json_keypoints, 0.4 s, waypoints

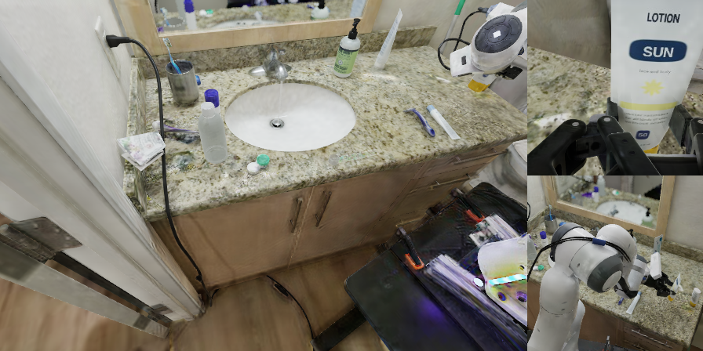R 403 -401 120, 15 -85 -51, -99 -13 -7, 46. Camera 144 570 509, 51 -34 -79, -52 -86 3
{"arm": {"points": [385.6, -298.6, 180.6, 435.7, -396.4, 122.1, 370.4, -404.8, 117.4]}}

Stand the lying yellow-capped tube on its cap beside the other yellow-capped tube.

{"arm": {"points": [374.4, -305.5, 164.4, 405.7, -411.7, 116.5, 380.5, -416.0, 116.2]}}
